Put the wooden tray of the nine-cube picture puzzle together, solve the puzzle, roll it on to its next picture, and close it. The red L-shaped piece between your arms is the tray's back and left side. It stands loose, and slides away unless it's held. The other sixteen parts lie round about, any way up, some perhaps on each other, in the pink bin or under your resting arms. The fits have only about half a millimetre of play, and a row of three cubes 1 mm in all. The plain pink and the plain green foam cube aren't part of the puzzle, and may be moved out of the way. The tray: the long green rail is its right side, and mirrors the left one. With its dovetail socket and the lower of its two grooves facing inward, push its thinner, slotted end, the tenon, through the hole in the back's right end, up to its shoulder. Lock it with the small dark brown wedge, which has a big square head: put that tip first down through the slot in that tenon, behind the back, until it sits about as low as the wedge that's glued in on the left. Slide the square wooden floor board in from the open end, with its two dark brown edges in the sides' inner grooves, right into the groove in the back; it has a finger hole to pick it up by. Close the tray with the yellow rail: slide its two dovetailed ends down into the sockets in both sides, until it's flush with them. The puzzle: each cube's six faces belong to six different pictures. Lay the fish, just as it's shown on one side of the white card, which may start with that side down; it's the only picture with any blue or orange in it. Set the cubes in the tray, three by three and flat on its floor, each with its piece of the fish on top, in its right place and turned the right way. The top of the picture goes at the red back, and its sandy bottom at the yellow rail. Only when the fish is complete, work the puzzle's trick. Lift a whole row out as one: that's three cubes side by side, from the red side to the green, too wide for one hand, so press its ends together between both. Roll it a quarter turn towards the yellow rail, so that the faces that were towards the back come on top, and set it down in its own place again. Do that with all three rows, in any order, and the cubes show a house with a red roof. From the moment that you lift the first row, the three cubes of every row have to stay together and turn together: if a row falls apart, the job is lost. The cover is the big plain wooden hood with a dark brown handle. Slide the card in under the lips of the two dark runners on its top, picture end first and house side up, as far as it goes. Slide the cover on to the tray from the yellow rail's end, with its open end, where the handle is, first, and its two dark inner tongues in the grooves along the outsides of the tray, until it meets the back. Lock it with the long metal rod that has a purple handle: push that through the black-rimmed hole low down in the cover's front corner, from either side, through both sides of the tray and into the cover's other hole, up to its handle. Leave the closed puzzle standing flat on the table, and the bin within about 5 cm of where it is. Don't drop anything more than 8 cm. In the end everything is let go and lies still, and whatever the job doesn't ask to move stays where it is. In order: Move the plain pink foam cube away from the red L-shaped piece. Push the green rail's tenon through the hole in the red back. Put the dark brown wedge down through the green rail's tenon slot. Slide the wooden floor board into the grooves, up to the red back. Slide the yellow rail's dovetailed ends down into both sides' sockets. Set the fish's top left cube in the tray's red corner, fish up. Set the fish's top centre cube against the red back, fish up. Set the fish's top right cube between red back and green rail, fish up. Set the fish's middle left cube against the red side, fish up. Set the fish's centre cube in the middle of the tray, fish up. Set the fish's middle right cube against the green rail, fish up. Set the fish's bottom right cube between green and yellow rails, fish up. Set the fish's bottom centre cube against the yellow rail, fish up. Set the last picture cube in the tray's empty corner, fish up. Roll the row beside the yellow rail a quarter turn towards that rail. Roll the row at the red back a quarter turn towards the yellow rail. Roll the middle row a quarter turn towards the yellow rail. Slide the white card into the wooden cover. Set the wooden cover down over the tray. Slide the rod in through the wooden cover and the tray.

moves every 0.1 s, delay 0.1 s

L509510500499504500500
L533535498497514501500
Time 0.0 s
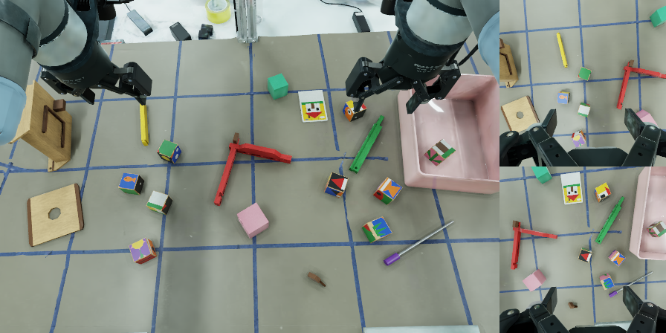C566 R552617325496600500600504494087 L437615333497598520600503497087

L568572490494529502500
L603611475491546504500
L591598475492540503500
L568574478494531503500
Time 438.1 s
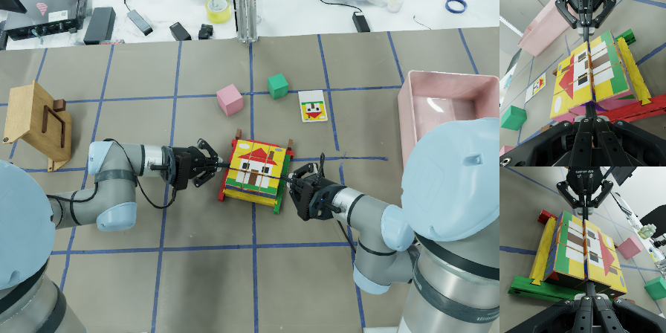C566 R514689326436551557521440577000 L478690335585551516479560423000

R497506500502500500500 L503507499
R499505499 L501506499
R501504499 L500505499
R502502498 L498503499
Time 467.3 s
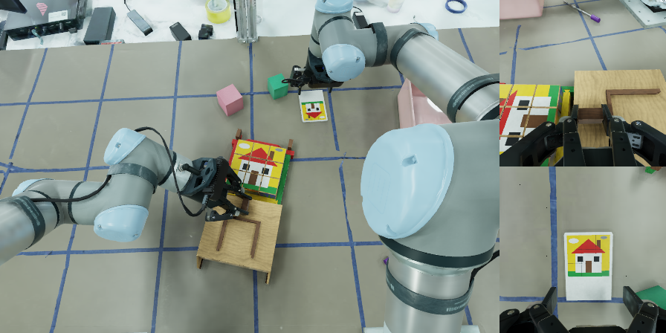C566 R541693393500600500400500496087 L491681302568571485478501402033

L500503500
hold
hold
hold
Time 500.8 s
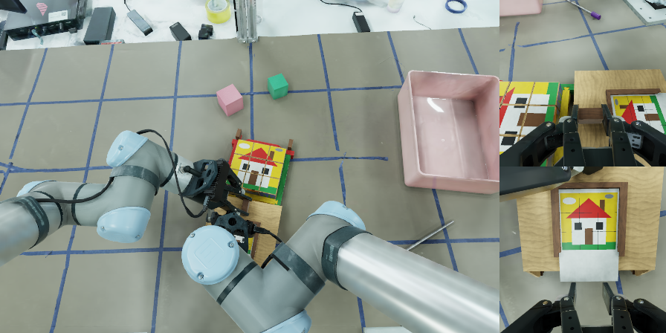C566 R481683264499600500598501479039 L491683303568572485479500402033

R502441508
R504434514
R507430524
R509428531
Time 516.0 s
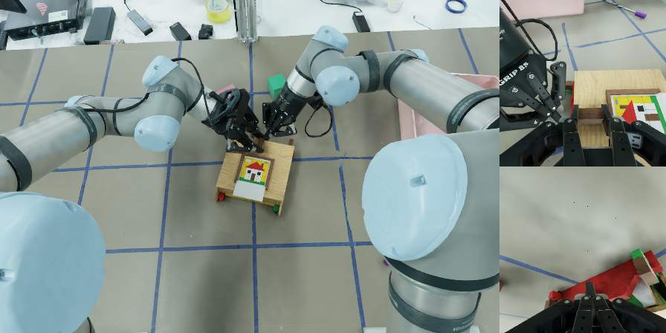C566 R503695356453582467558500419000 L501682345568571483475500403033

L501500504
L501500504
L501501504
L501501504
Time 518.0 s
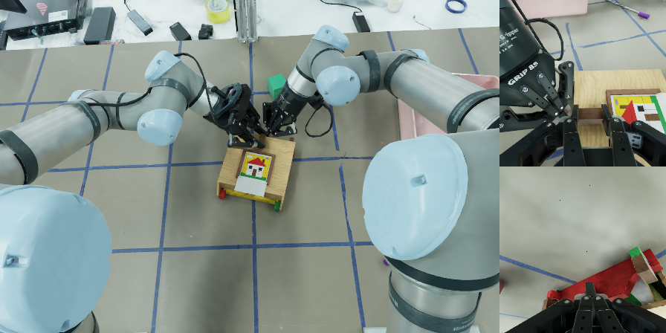C566 R503695357453582467558501418000 L502682348568571483475500403033

L499500502500500500512
L499500502500500500512
R499500498 L499500501501500500512
R499500498 L499500501501500500511
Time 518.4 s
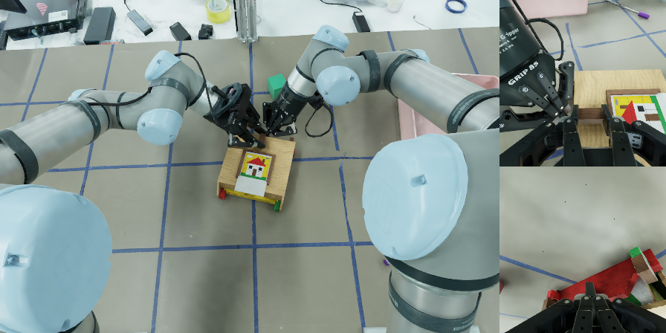C566 R503695356453582467558500418000 L502682348568571482475500403046

hold
hold
hold
hold
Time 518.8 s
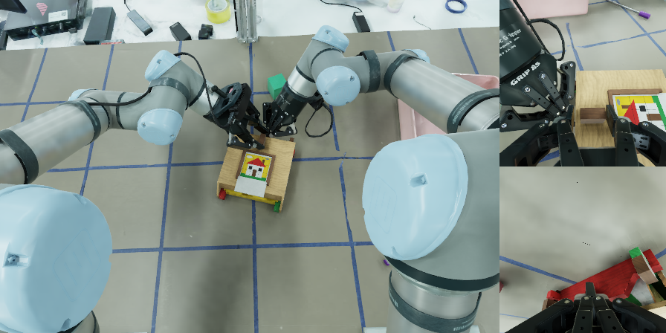C566 R503695356453582467558500419000 L502682348568572483475501403045

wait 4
R504487503 L491489502
R508475506 L481479504
R512464509 L473466502
R516456513 L469456499
R514464511 L473460497
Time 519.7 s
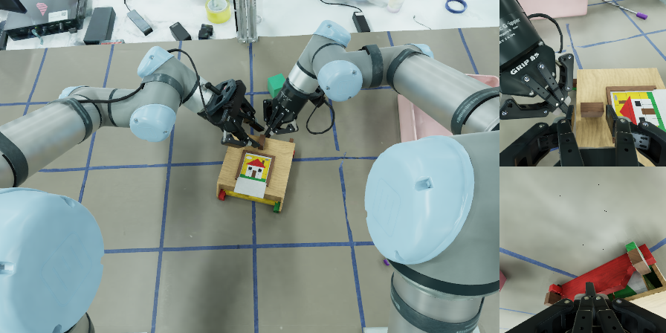C566 R504689357453581466558500419000 L497677348568572483475501403045

R510475508 L480467496
R507485505 L486475495
R504493503 L491482496
R503496503 L493486496
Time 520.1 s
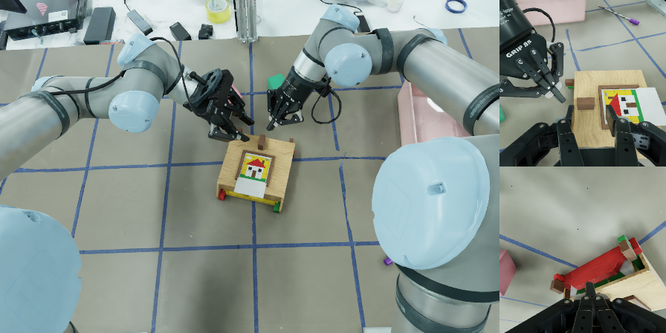C566 R506683358453581466558500419000 L492669348568572483475501403045

R503498502 L495489496
R502499502 L496491496
R502499502 L496492496
R502500502 L497493497
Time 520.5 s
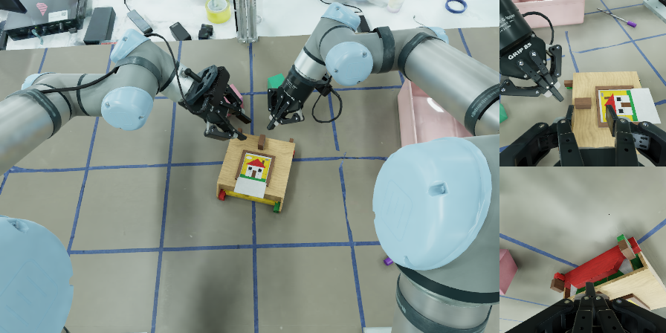C566 R507683358453582466558500419000 L491666347568572483475501403045

R502500502 L497494497
R502500502 L497494497
R502500502 L498495497
R502500502 L498495498
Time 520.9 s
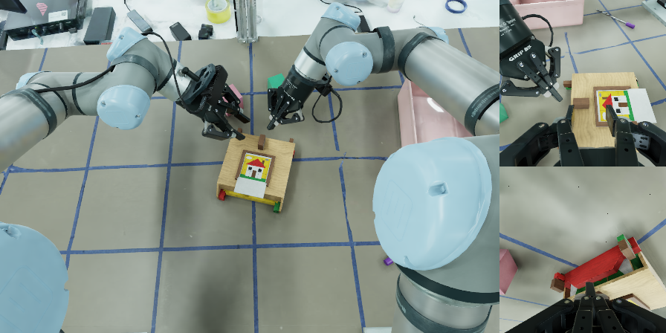C566 R507683359453582466558500419000 L490665346568572483475501403045

R502500502 L498496498
R501500502 L498496498
L498496498
L499496498
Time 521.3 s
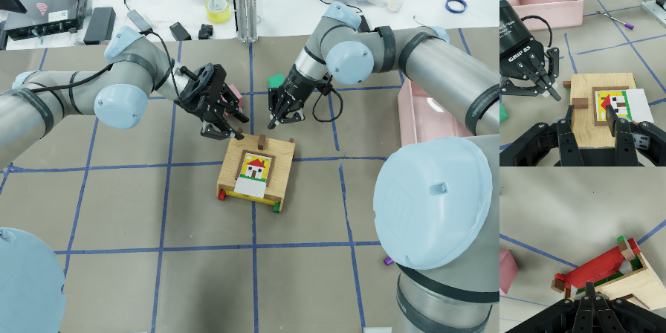C566 R507683359453582467558500419000 L490664346568572483475501403045

L499497498
L499497498
L499498499
L499497499499500500460
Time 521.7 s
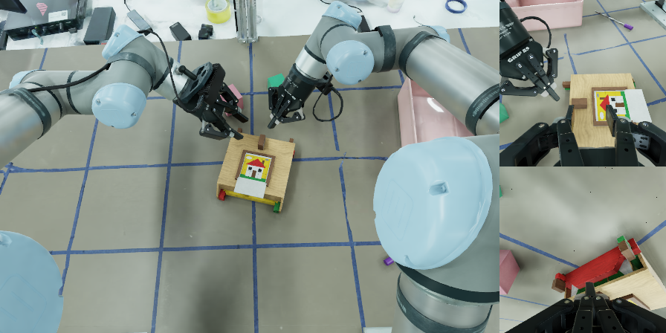C566 R507682359453582467558501419000 L490663345568572483475501403045

L500497499499500500460
L500496500499500500460
L500496500
L500496501500500500468
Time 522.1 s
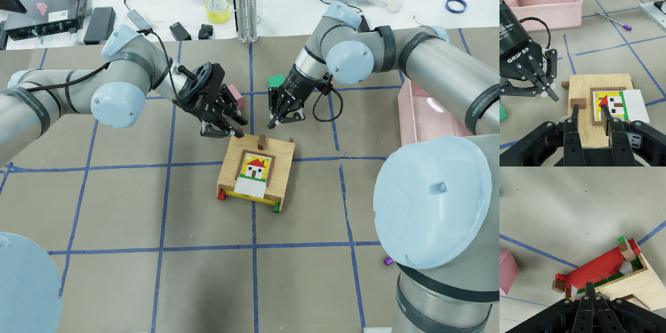C566 R507683359453582467558500419000 L489662345568571483475500403016

L500497501500500500485
L500498501
hold
hold
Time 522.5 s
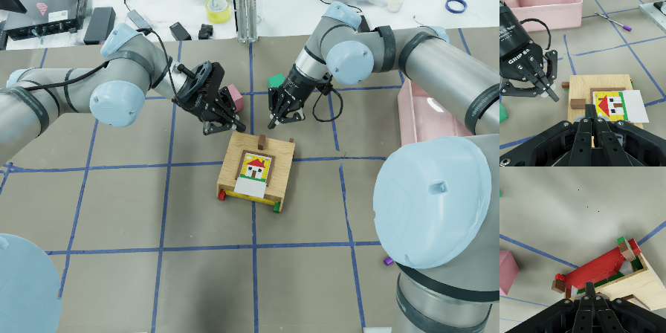C566 R507683359453582467558500419000 L489662345568572483475500403000

hold
hold
L480522491489494501500
L439566463465480503500
L406601429441467504500
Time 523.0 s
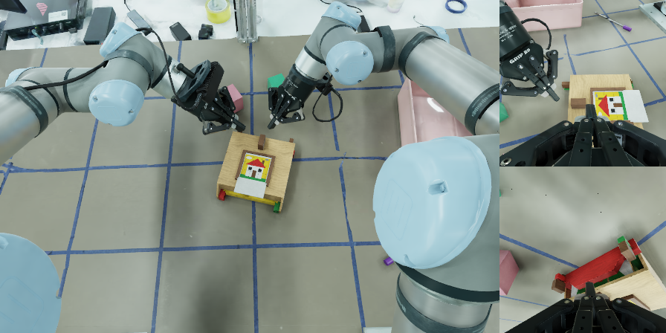C566 R507683359453582467558500419000 L487664344568571481478496403000

L416592432445469503500
L438567444458477502500
L452551447463480501500
L470532463475487500500
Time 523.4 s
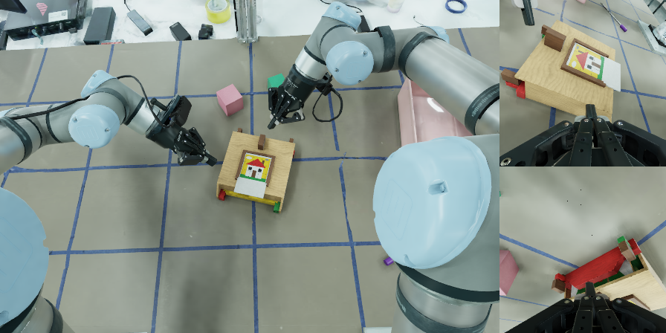C566 R507683359453582467558500419000 L467685330572562470501455411000

L481522474483491500500
L489513484490495500500
L495507491495497500500
L498505494497499500500
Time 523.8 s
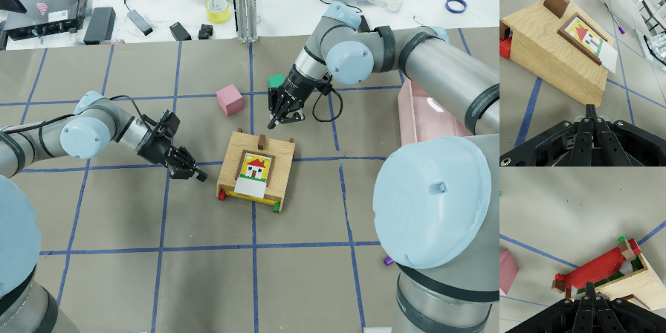C566 R507683359453582467558500419000 L462689324574558467508443418000

L499503496
L500503497
L500502498
L500502498
L500502498
L500502499
L500502499
L500502499
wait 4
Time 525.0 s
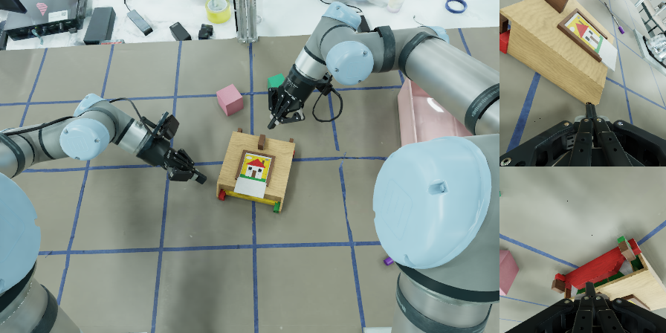C566 R507683359453582467558500419000 L462691323574558466508442419000

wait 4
L507505496
L519514488
L525519484
L523517486
L517512490
L510507494
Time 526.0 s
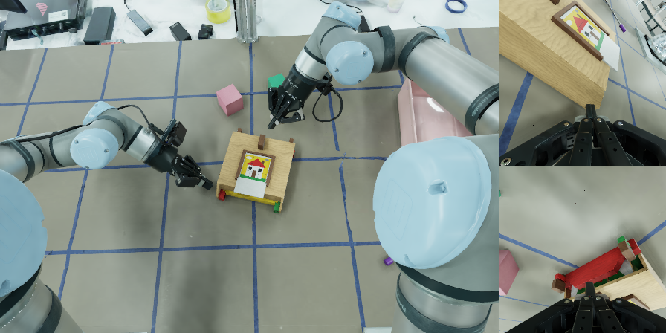C566 R507683359453582467558500419000 L467695320574558466508442419000

L505503497
L503501499
hold
hold
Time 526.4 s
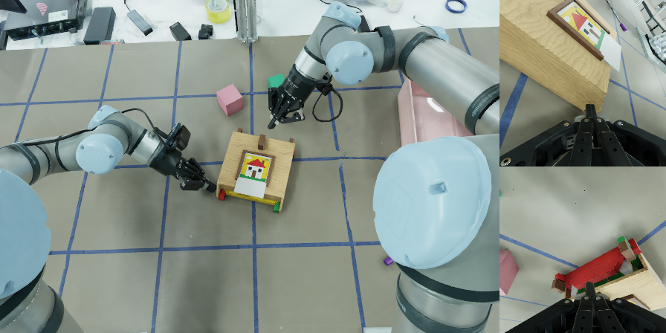C566 R507683359453582467558500419000 L468696319574558466508442419000

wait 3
R506485492
R511470485
R516456478
R519447473
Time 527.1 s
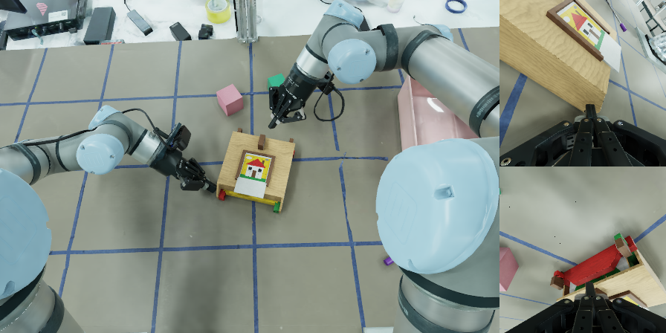C566 R508678357453582467558500419000 L469695319574558466508442419000

R521442471
R522440469
R517453476500500500535
R512465483500500500535
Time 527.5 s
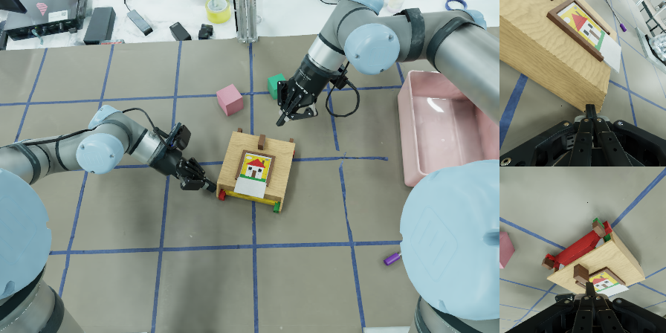C566 R514663350453582467558500419000 L469695319574558466508442419000

R507479490500500500535
R503489495500500499535
R502495498500500499521
R501498499500500500505
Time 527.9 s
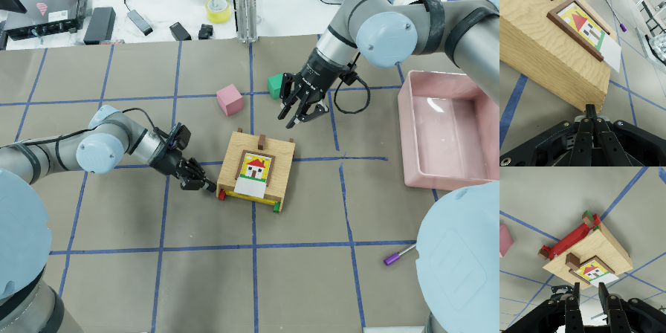C566 R515659348453582467558500419035 L469695319574558466508442419000

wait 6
R501502497500499499500
R503509491501499496500
R506518482502498491500
R511530471503497486500
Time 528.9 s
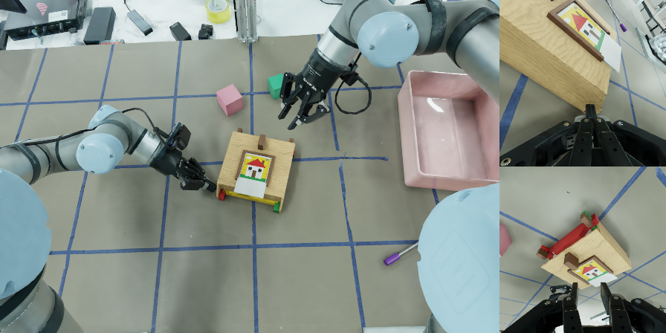C566 R516660347454583467558500419035 L468695319574558466508442419000

R516541459505496481500
R523550448507496476500
R531556439509496471500
R539559431512496468500
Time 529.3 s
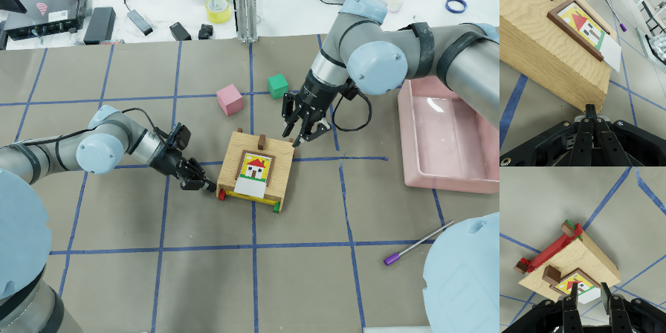C566 R520671336470590469560493421035 L468695319574558466508442419000

R547559426515497465500
R554556421518498463500
R561550419521500463500
R567542417523501463500
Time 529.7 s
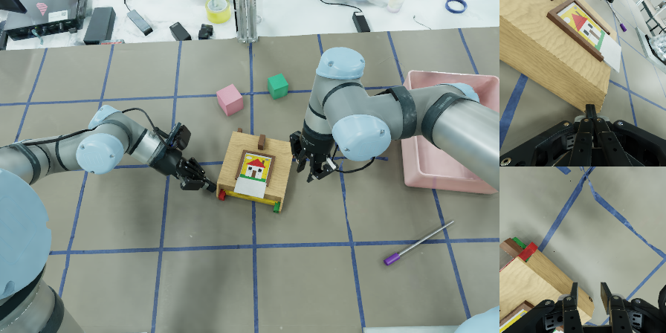C566 R533686316502598483559485420035 L468695319574558466508442419000

R571532417526502464500
R573522417527503465500
R574512419529504468500
R572503422529504471500
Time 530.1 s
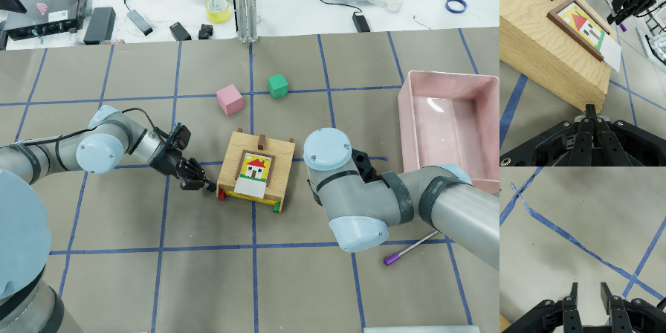C566 R548693298528596501553485417035 L468695319574558466508442419000

R569496427528504474500
R563490434526504478500
R555487442523504482500
R545487453519503486500
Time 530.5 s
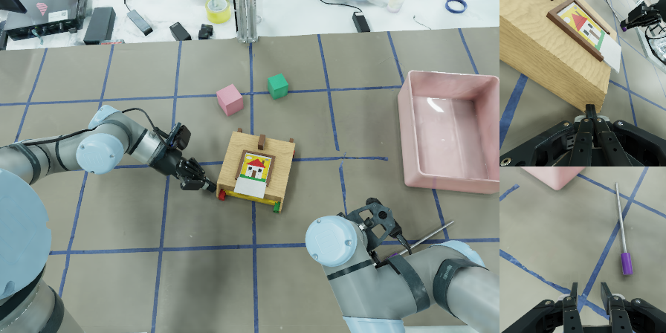C566 R564692281548586520548494413035 L468695319574558466508442419000

R533489466515503490500
R521492478510502493500
R512495488506501496500
R506497494503500498500
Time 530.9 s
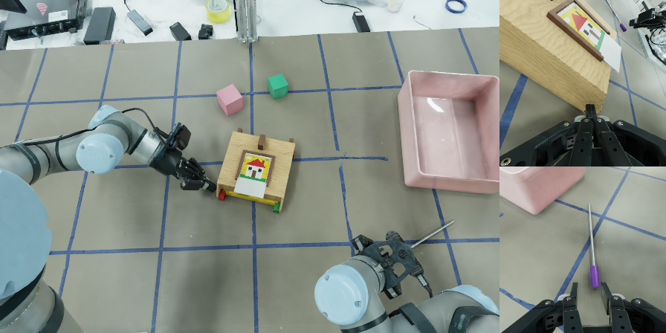C566 R572690273555579528546500411035 L468695319574558466508442419000

R503498497
hold
hold
hold
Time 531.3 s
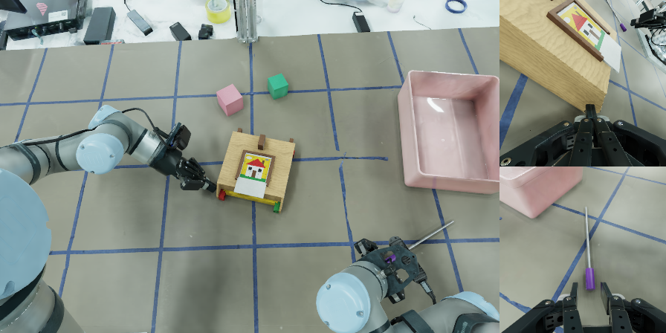C566 R572689272555578529546500411035 L468695319574558466508442419000

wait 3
R500500499
R499501497
R499501495
R499501496
R499501496
R500500498
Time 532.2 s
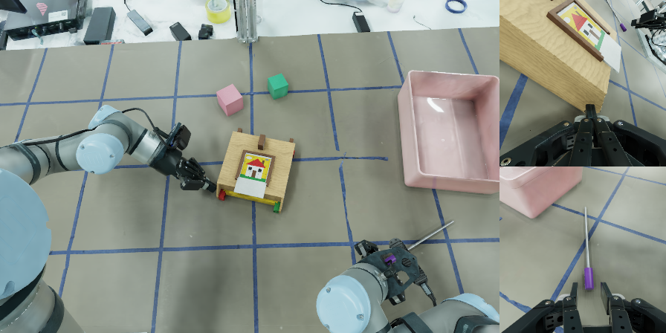C566 R572689271556578529546501411035 L468695319574558466508442419000

R500500498
hold
hold
hold
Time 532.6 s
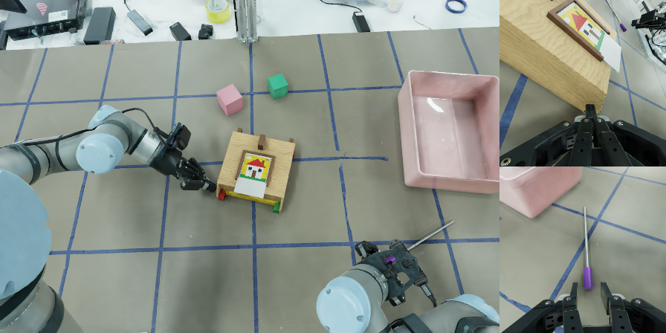C566 R572689271556578529546501411035 L468695319574558466508442419000

hold
R501503501
R504509504
R509517508
R514524511
R518527511
R520526509
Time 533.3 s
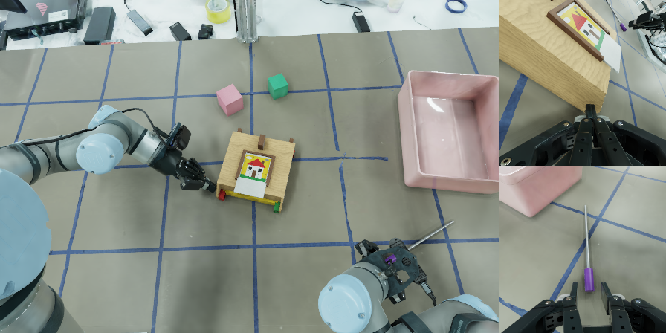C566 R575694273556578529546501411035 L468695319574558466508442419000

R517521507
R512515504
R508509502
R504505501
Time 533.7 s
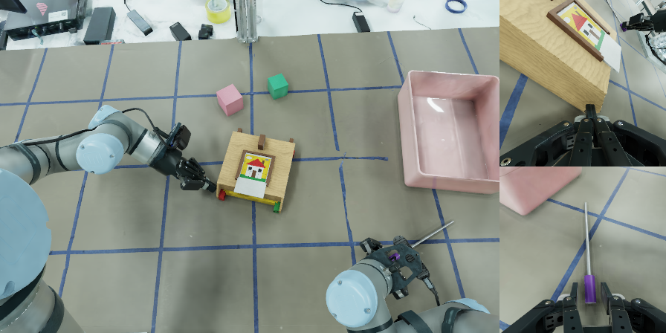C566 R578698274556578529546501411035 L468695319574558466508442419000

R502503501
hold
hold
hold
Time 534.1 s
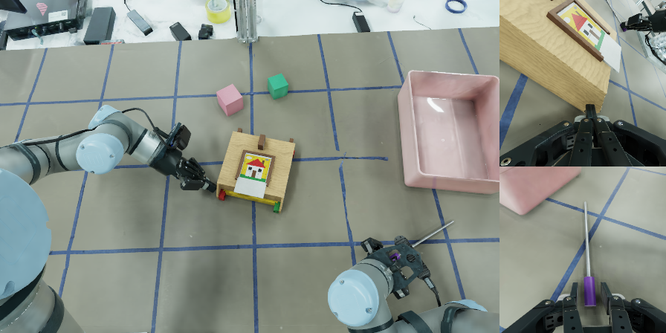C566 R579699274556578529546501411035 L468695319574558466508442419000

hold
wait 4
R500499500500499500465
R500499500500499500465
R500499500500499500465
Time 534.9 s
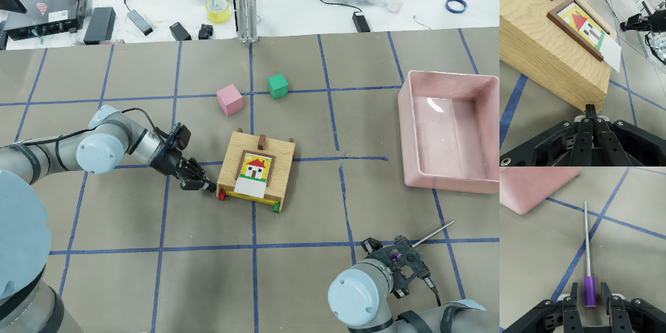C566 R579699274555578530546500411035 L468695319574558466508442419000

hold
R500500499500500500479
R500500499500500500485
R500500499500500500485
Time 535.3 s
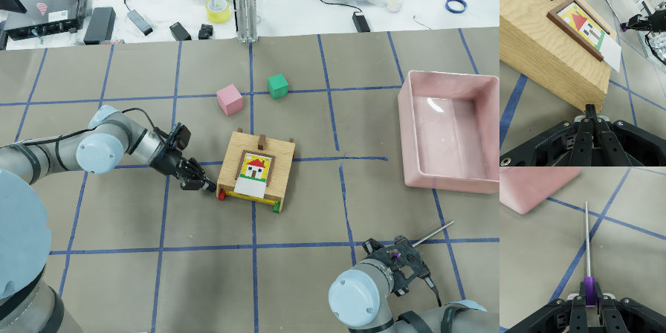C566 R579699274555578530547500412015 L468695319574558466508442419000

R500500500500500500485
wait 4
R500491500
R500481500
R499462502
R498446504
R494432510
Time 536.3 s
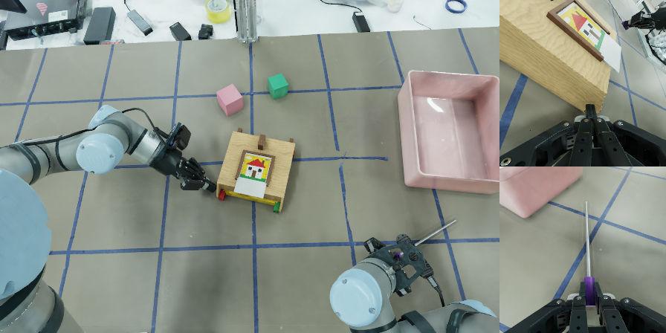C566 R579693275555578530547500412015 L468695319574558466508442419000

R491422515
R488416519
R487413522
R489432517
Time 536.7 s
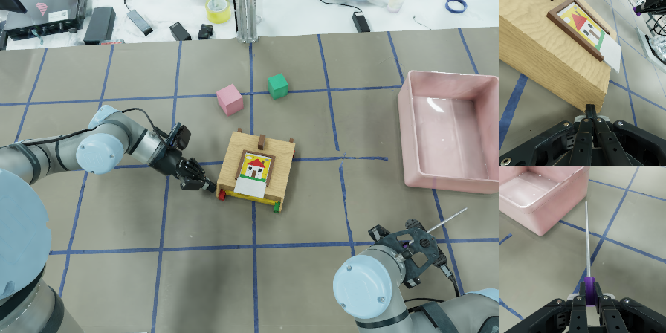C566 R576675279555578530547500412015 L468695319574558466508442419000

R489431517
R488430518
R491444515512517506490
R493460511524534513490
